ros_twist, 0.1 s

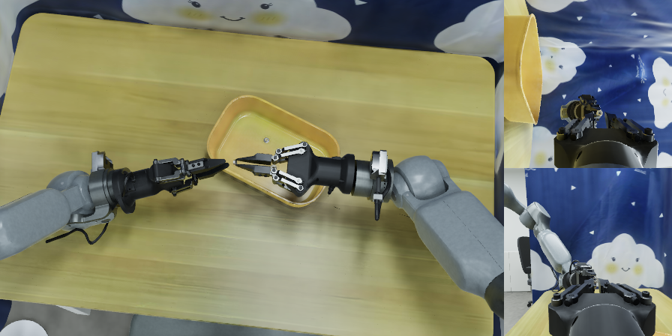R 469 17 193, -1 100 2, 100 1 0, 10. L 465 52 185, 27 -93 25, 0 26 97, 21. Camera 114 -41 1333, 29 3 -96, 11 -99 0

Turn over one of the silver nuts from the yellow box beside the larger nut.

right_twist: {linear: {x: -0.005, y: 0.002, z: -0.003}, angular: {x: 0.00, y: 0.00, z: 0.00}}
right_gripper: {position: 0.004}
left_twist: {linear: {x: 0.003, y: -0.034, z: 0.010}, angular: {x: 0.00, y: 0.00, z: 0.00}}
left_gripper: {position: 0.021}
